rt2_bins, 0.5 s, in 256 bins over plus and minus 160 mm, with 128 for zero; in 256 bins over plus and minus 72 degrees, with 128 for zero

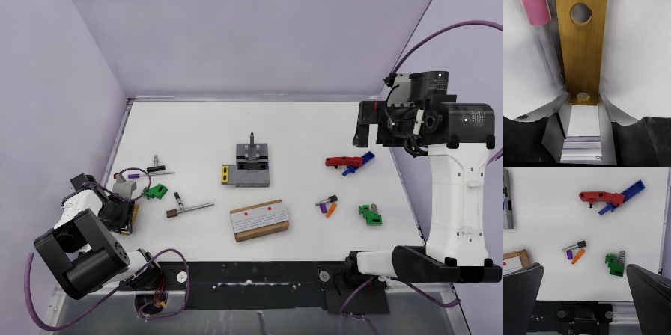R 277 -307 343, 63 -1 -78, 0 -100 1, 90. L 151 428 15, 15 -2 -99, -8 -100 1, 32. Camera -109 13 853, 51 -1 -86, -1 -100 1

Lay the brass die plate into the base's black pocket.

0 128 128 128 128 128 128 2 139 120 171 126 131 112 255
